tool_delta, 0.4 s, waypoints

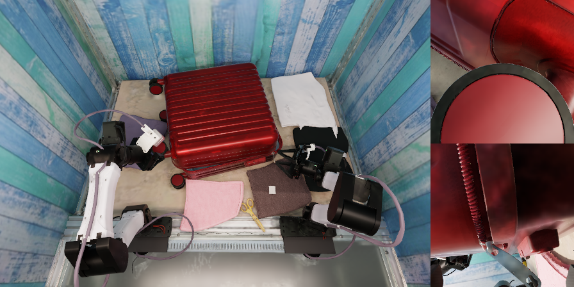R 233 832 406, -88 14 46, 6 98 -18, 72. L -223 749 392, 47 76 45, 69 0 -72, 57. Camera 947, -2 87 50, 100 2 0

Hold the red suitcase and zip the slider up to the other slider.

R495494505501501502480 L498500502499499500471
